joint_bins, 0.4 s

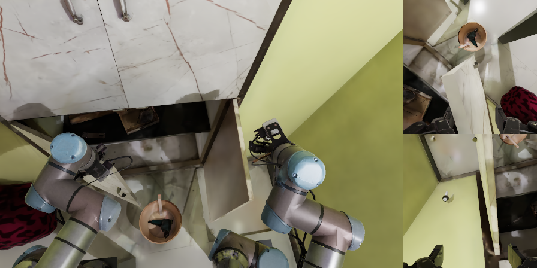R joints 63 -130 119 -109 -82 -15, 373 -310 1167, 51 -11 -85, 17 98 -3, 87. L joints 60 -111 123 -107 -85 -75, 386 269 1009, 13 4 -99, -71 70 -7, 58. Camera 102 25 1999, 35 -13 -93, -10 -99 10

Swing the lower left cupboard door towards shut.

151 131 136 114 113 155 254 130 117 134 133 127 140 171
